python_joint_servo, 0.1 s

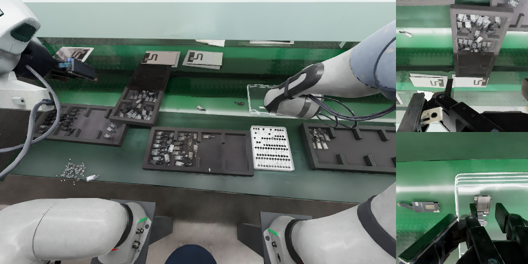R joints -4 28 2 -133 8 180 -11, 594 -337 10, 33 0 -95, -1 100 0, 30. L joints 4 -64 7 -159 1 127 9, 350 366 400, 51 -1 -86, 0 100 -2, 88. Camera 43 10 704, 47 7 -88, 8 -100 -3
right.servo_j([-0.065, 0.489, 0.028, -2.320, 0.138, 3.148, -0.185])
right.gripper.move(0.030)
left.servo_j([0.077, -1.112, 0.124, -2.780, 0.013, 2.209, 0.158])
left.gripper.move(0.088)

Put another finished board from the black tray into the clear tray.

right.servo_j([-0.052, 0.478, 0.018, -2.324, 0.137, 3.149, -0.181])
